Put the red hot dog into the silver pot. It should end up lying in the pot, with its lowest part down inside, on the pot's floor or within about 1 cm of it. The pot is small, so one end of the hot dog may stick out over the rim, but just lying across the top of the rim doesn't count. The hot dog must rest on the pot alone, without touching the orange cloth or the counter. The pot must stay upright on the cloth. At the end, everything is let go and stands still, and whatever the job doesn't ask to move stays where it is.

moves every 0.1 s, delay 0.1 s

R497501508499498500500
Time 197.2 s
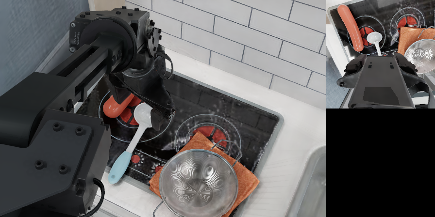C557 R492638340504600508423498564052

R493504516499495501500
R489507526499493501500
R486513529497492501500
R486511520497493501500
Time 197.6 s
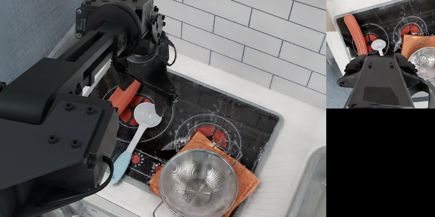C557 R493638346504600508422498563052

R485511516497492501500
R485511518497491501500
R486510514497492501500
R487510511497493501500
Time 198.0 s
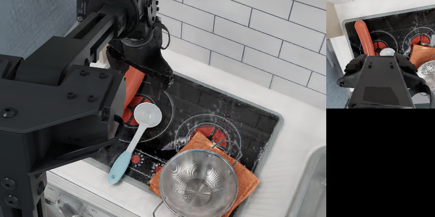C557 R491642353503600506418499557052

R487509512498492501500
R487509510498492502500
R487509507497493502500
R489508507497493501500
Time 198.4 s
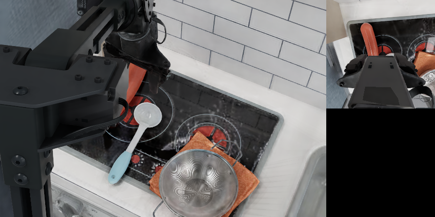C557 R490644357502600504414500551052

R488508507498493501500
R488507505498494501500
R489507504498494501500
R489509504498494501500
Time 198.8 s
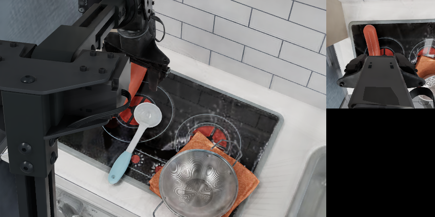C557 R489646359502600502412501547052

R489509504498495502500
R489505503499496501500
R490504501499497501500
R489502502499497501500
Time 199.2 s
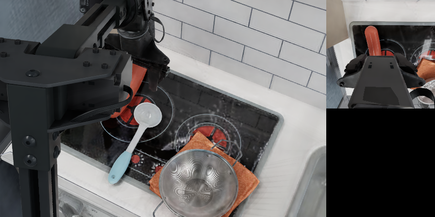C557 R489647359502600501411501545052

R490502502499497501500
R490502501500497501500
R492503501
R496502501
R498501500
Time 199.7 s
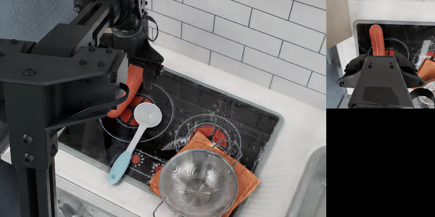C557 R487647360501600501410501543052

hold
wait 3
R499507502
R500513503
R500514502
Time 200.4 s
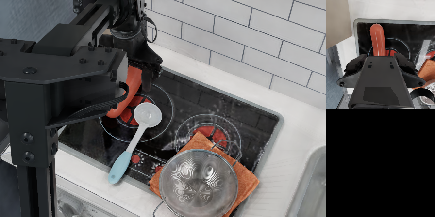C557 R487649360501600500409501543052

R500511502
R500509503
R500509502
R500508501
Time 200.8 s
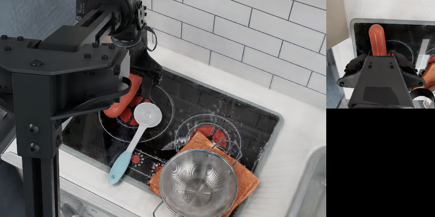C557 R486653360500600499409501542052

R500507501
R500508501
R500508501
R500505501500501500460
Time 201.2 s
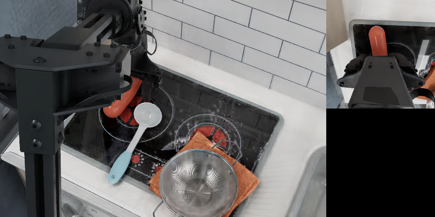C557 R486655361501600500409501542052

R500503501500501500460
R500502501500500500462
R500502500500500500473
R501501500500501500473
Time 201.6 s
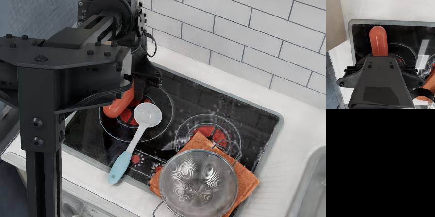C557 R486656360500600499409501542028

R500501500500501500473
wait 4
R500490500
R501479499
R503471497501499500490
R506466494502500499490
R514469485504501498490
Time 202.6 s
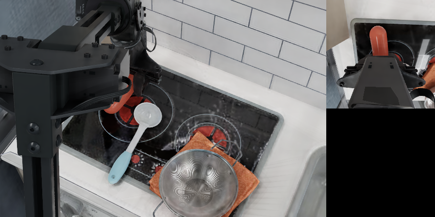C557 R486651360500600500409500542027

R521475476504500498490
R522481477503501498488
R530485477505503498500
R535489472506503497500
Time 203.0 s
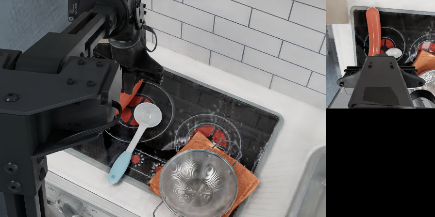C557 R488644352501600503408500539000

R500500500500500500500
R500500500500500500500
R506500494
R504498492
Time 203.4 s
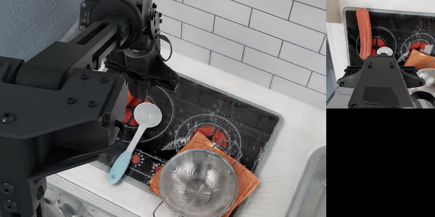C557 R491644349502600505408499539000

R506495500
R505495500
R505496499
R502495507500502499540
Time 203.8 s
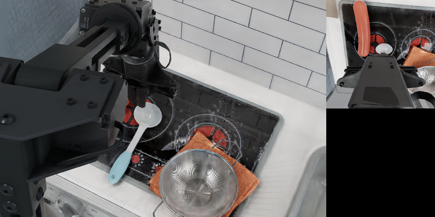C557 R491644348501600504408500539000

R499497515499503500540
R495500520499503500540
R493505515496502500522
R492505511496501500508
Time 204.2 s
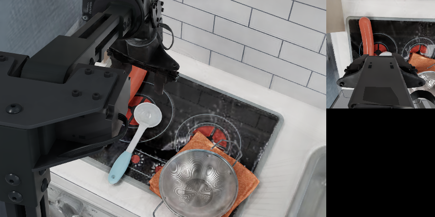C557 R492642355502600508410498543047

R492505509497501500500
R493505507496501500500
R494506506496500500500
R495505504497500500500
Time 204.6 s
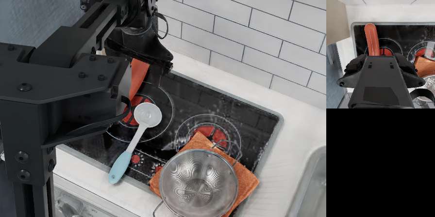C557 R490643359501600506411499545051

R495506503
R496507502497501500500
R496508502497501500500
R495507501
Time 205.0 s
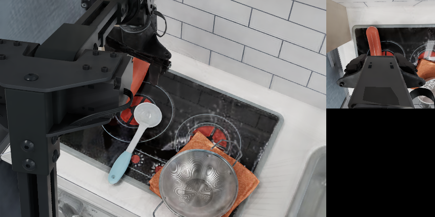C557 R490645361501600504412499547051

R496503500
R496502499
R496501499
R497501499
R497502498
R497501499
R497501499
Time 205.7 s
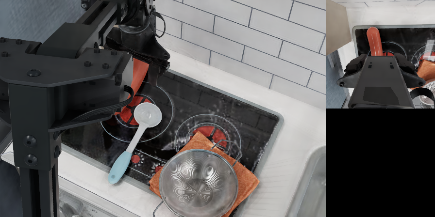C557 R489646361501600503412499547051

hold
hold
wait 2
R497507501
R495513503499499500500
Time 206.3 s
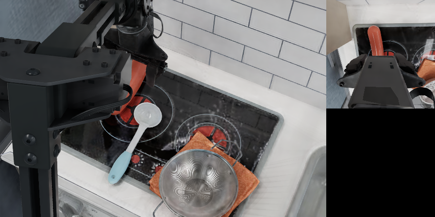C557 R488647361501600502412500547051

R496511503
R497510502
R498510503501498500500
R499509503
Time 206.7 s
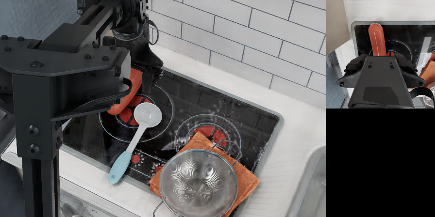C557 R487651361500600498411501546051

R499509502
R500507503501499500500
R499507503
R499505502
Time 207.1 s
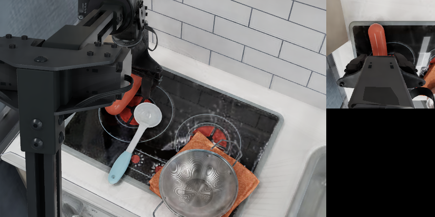C557 R487654361500600497411501546051

R500504503502498500500
R500507502
R500506502
R500503502501499500460
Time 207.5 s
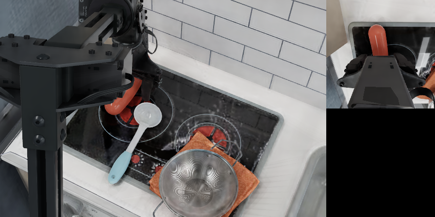C557 R487656361500600498411501545051

R500500502501499500460
R500500502502499500463
R500501501501499500473
R500500501501499500473
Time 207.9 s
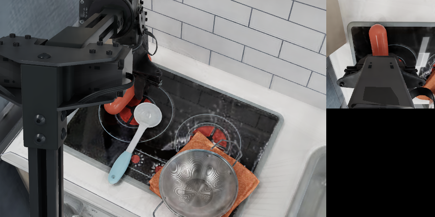C557 R487657361500600498411501545027

R500500502501499500473
hold
hold
hold
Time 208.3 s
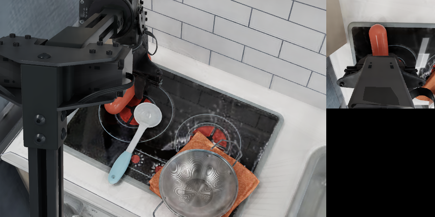C557 R487657361500600498410501544027

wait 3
R500489500
R500478499
R502471496501500500490
R505467493
R513472483503500499490
R520478474503501498490
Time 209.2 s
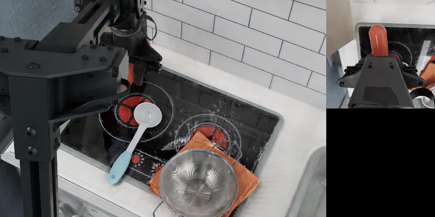C557 R486648361501600501409500542027

R521482474503502498490
R528486475505504498490
R533489470505504498490
R534490468505504498490
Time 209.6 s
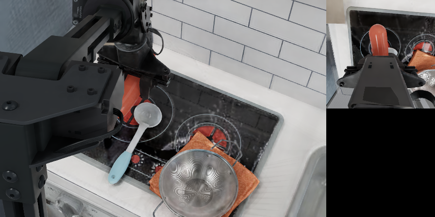C557 R490643350502600504408501539027

R525492479504505499490
R524494478504505498490
R527495472506504498490
R525495474504505498490
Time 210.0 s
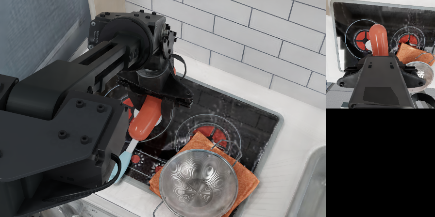C557 R497642342505599510407501538027

R524496476505505498490
R523497477506503498490
R519496481504506499490
R517497484505506499490
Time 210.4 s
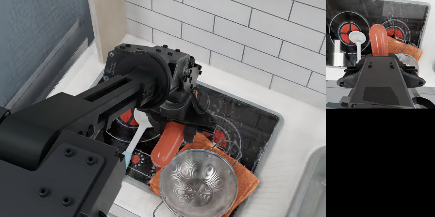C557 R504642333508598516407502538027

R516498483506505499490
R515498484505505499490
R514498487505505499490
R513499487505505499490
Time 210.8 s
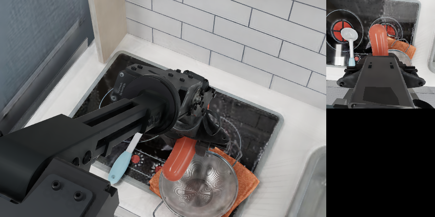C557 R507642329511597523407501538027

R512498488505505499490
R511498489504505500490
R510499490504505500490
R510501490503505499490
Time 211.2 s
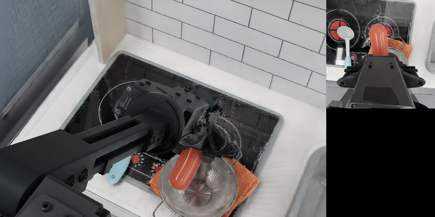C557 R509642327512595528407501538027

R510501489503505499490
R509499492502505500490
R507498494501505501490
R506498495501505501490
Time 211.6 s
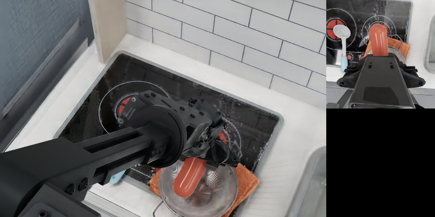C557 R510643325513594530407501538027

R507497495501505501490
R506497495501504500490
R506498495501504500490
R504499497501503501490
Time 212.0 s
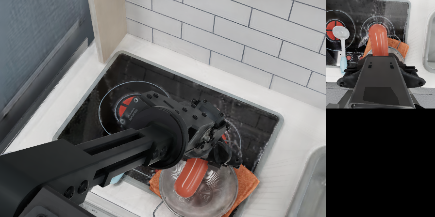C557 R511643325514594531408501540027

R503499497
R501500498
hold
hold
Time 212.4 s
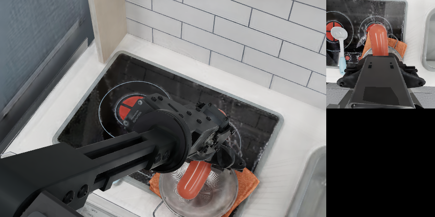C557 R512642324514594531409500542027

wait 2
R501506499
R501511498
R501512497
R501512498
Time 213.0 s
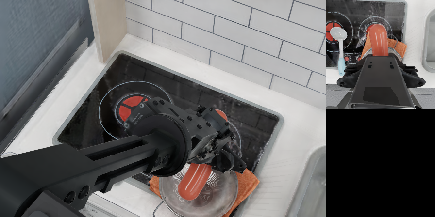C557 R512643324515593533409500541027

R500512499
R500511499
R500509498
R500509499
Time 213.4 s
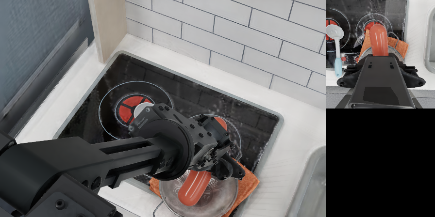C557 R512647324515593533409500541027

R500510499
R500509499
R500506498
R500504499
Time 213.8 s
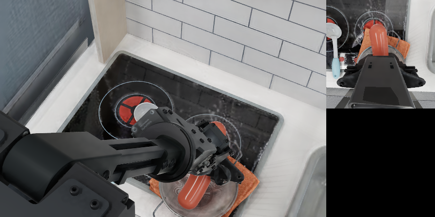C557 R512649324514593533409500541027

R500503499
R500503500
R500503499
R500502499
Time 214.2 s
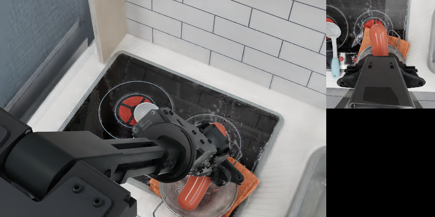C557 R512649323514594532409499541027

hold
hold
R500500501500500499514
R500500500500500500512
R500500500499499500509
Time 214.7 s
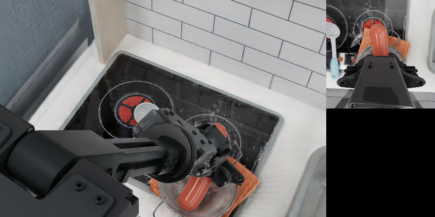C557 R512650323515593532409500542033

hold
hold
hold
R499493499
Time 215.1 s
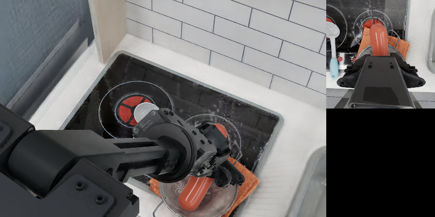C557 R512650323515594532409500541038

R498487498
R498478497
R498470497
R499469498502500499514
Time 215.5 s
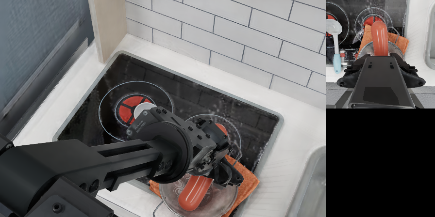C557 R511644321513595530409500541038

R500471498502500499514
R501478498502500499508
R501484499
R501491499
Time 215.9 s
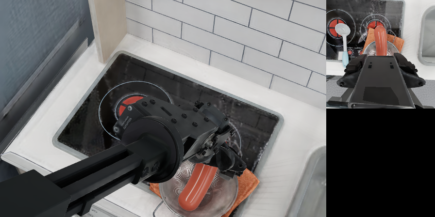C557 R511637321513594531409499541051

R501495500
R501496500
R501497500
R501497500
R501496500
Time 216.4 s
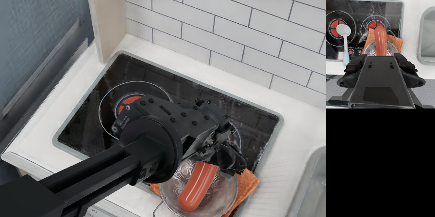C557 R511636321514594532409500541051

R500498499
R500498500
R501499501
hold
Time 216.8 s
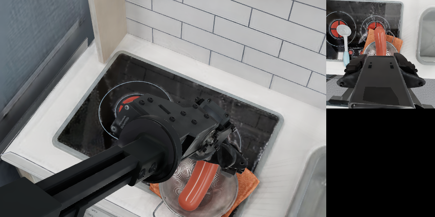C557 R511635321514594532409500541051

hold
hold
hold
hold
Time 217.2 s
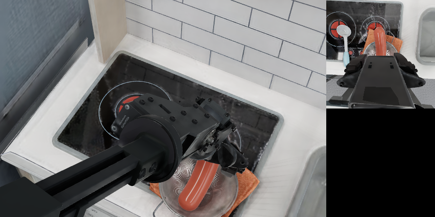C557 R511635321514594532409500541051

hold
hold
hold
hold
